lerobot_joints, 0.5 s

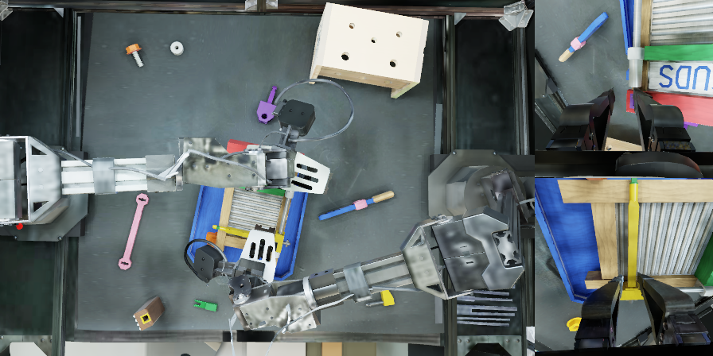R joints 20 35 -21 -17 88 33, -96 -15 81, 35 -11 -93, 92 -16 37, 17. L joints 5 23 -10 3 53 -71, 43 -78 142, 6 -39 -92, 30 88 -36, 20. Camera -4 -1 859, 5 -2 -100, 1 -100 2
{"right_j1.pos": 19.7, "right_j2.pos": 35.3, "right_j3.pos": -20.7, "right_j4.pos": -17.1, "right_j5.pos": 87.7, "right_j6.pos": 33.4, "right_grip.pos": 28, "left_j1.pos": 4.5, "left_j2.pos": 22.9, "left_j3.pos": -10.4, "left_j4.pos": 2.8, "left_j5.pos": 53.4, "left_j6.pos": -71.1, "left_grip.pos": 34}

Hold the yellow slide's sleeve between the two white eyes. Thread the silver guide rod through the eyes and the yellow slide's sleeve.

{"right_j1.pos": 20.3, "right_j2.pos": 34.9, "right_j3.pos": -25.3, "right_j4.pos": -17.7, "right_j5.pos": 93.1, "right_j6.pos": 32.2, "right_grip.pos": 30, "left_j1.pos": 4.6, "left_j2.pos": 22.2, "left_j3.pos": -11.3, "left_j4.pos": 1.6, "left_j5.pos": 55.5, "left_j6.pos": -69.9, "left_grip.pos": 33}
